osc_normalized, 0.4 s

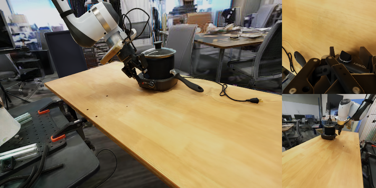R 537 -62 90, 23 -50 -83, -23 80 -55, 49. Camera 148 -569 337, 53 72 -45, 78 -62 -9

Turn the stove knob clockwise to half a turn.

[0.008, 0.004, -0.011, 0.009, -0.019, 0.009, -0.11]
